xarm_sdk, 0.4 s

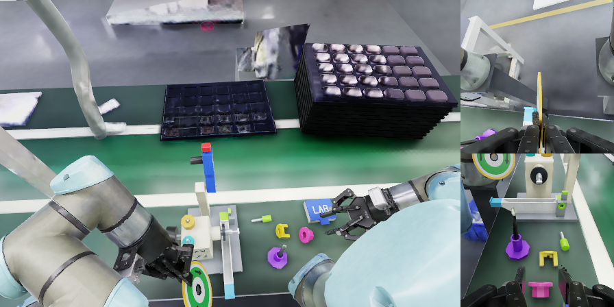R 280 -246 125, -3 74 -67, 100 4 0, 42. L 158 117 192, -39 -44 -81, -12 89 -43, 4. Camera 86 26 770, 56 -3 -83, -5 -100 0
right.set_servo_cartesian([280.3, -246.3, 125.1, -179.8, -47.9, 92.2])
right.set_gripper_position(409)
left.set_servo_cartesian([158.3, 117.0, 192.0, -152.0, -23.7, 175.5])
left.set_gripper_position(40)

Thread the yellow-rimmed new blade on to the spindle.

right.set_servo_cartesian([280.4, -246.3, 125.3, -179.9, -47.8, 92.3])
right.set_gripper_position(402)
left.set_servo_cartesian([182.1, -0.1, 199.6, -168.5, -14.5, 174.9])
left.set_gripper_position(2)
